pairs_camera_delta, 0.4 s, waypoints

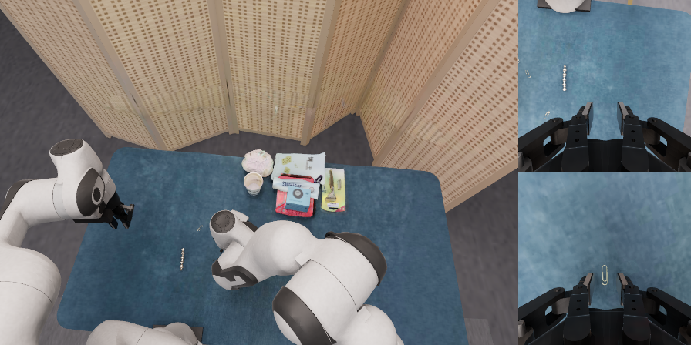R -96 281 1149, 1 45 90, 90 38 -20, 28. L -422 154 943, 2 65 76, -100 4 0, 29. Camera 1185, 0 -45 -90

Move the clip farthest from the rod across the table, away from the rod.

R: position x=-1 y=+4 z=+10 rotation rx=-0.1 ry=+0.0 rz=+0.1 grip=+1 | L: position x=-2 y=+0 z=+0 rotation rx=-1.5 ry=+0.2 rz=+0.5
